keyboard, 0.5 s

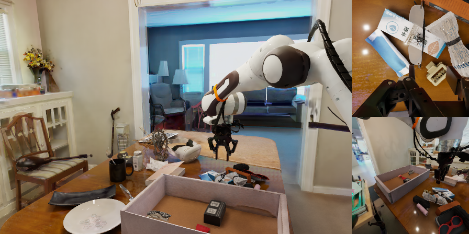R 215 403 1057, 1 100 1, 89 -1 -45, 48. Camera 539, 0 19 98, 100 1 0

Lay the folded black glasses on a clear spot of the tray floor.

> d5 f5 w12 x1
